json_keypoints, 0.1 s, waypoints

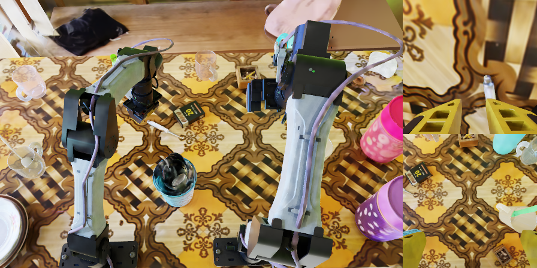R 269 -250 322, 47 -2 -88, -4 -100 0, 94. L 407 101 62, -4 13 -99, 77 -62 -12, 23. Camera -121 -70 878, 49 -1 -87, -3 -100 -1
{"right": {"points": [212.9, -247.1, 427.7, 271.2, -192.5, 321.4, 266.6, -306.8, 321.8]}, "left": {"points": [412.0, 85.5, 181.1, 423.3, 87.7, 59.8, 389.9, 114.7, 64.8]}}

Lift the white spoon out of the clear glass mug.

{"right": {"points": [212.8, -247.1, 427.8, 271.1, -192.5, 321.5, 266.6, -306.8, 321.9]}, "left": {"points": [397.5, 119.5, 206.8, 420.0, 141.0, 88.8, 382.1, 163.6, 94.1]}}
